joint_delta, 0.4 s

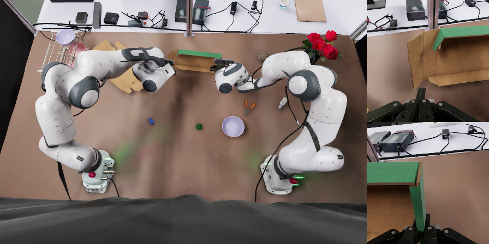R joints 0 45 33 -108 -127 136 134, 664 -199 63, 82 -1 -57, -5 -100 -5, 10. L joints -24 28 -11 -113 120 159 -130, 594 130 127, 75 -19 -64, -25 -97 0, 0. Camera -147 4 1219, 32 2 -95, 3 -100 -1

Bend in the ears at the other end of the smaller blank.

R516511494515532484459490 L500500504502489507510499
